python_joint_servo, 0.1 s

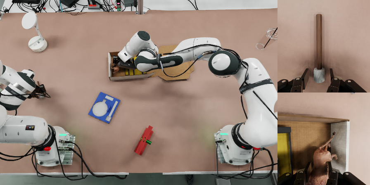R joints 18 79 55 -66 -49 145 -120, 482 172 29, -4 51 -86, -7 85 52, 39. L joints -2 7 18 -169 -39 177 29, 269 675 17, 0 0 -100, 45 -90 0, 45. Camera -91 14 1037, 34 1 -94, 0 -100 -1
right.servo_j([0.307, 1.382, 0.954, -1.159, -0.855, 2.539, -2.090])
right.gripper.move(0.039)
left.servo_j([-0.035, 0.125, 0.314, -2.944, -0.675, 3.086, 0.499])
left.gripper.move(0.045)

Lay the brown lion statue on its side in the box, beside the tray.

right.servo_j([0.307, 1.382, 0.954, -1.159, -0.853, 2.538, -2.090])
right.gripper.move(0.051)
left.servo_j([-0.033, 0.120, 0.309, -2.952, -0.673, 3.089, 0.494])
left.gripper.move(0.005)
